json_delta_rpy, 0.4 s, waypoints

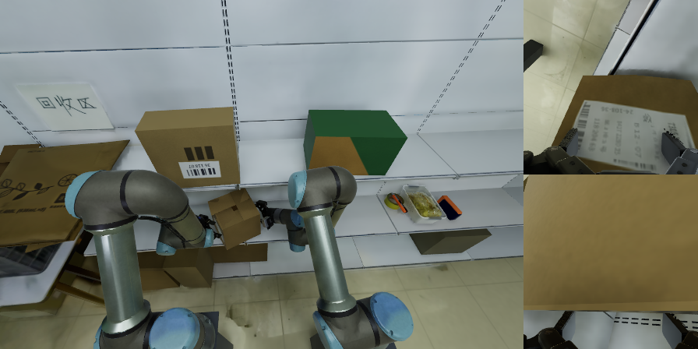R 553 64 137, 52 66 -55, 54 25 81, 88. L 462 271 137, 16 -59 -79, 90 42 -13, 87. Camera -90 67 1123, 69 -4 -72, -7 -100 -1

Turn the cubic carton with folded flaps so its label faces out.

{"right": {"position": {"x": 3.3, "y": -14.6, "z": 1.3}, "rotation": {"roll": -0.1, "pitch": -0.3, "yaw": 4.3}}, "left": {"position": {"x": -8.4, "y": -24.7, "z": 0.8}, "rotation": {"roll": 0.0, "pitch": 0.0, "yaw": 3.4}, "grip": 0.99}}
